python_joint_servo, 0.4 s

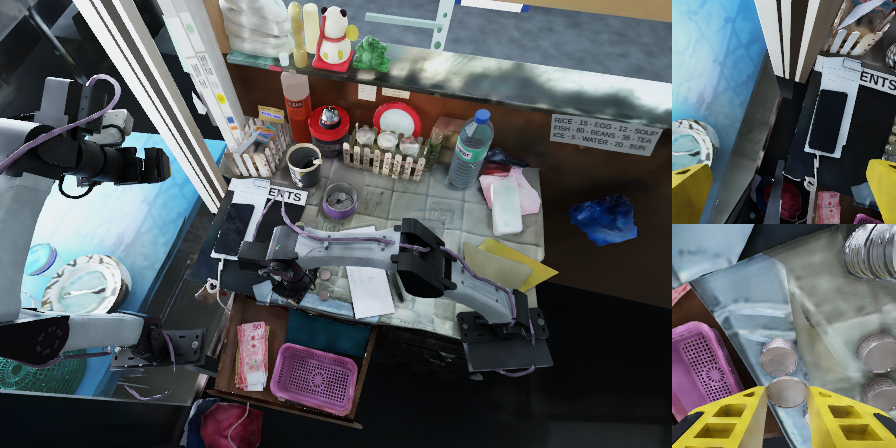R joints 77 142 126 -74 0 22, 110 67 40, -1 -1 -100, 82 -58 0, 24. L joints -15 77 99 -84 -8 -15, 272 351 328, 49 2 -87, 3 -100 0, 94. Camera -164 -21 870, 48 -1 -88, -6 -100 -2
right.servo_j([1.342, 2.485, 2.195, -1.288, -0.001, 0.380])
right.gripper.move(0.024)
left.servo_j([-0.261, 1.340, 1.728, -1.465, -0.144, -0.254])
left.gripper.move(0.094)

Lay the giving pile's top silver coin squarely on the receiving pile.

right.servo_j([1.356, 2.495, 2.220, -1.312, 0.000, 0.402])
right.gripper.move(0.021)
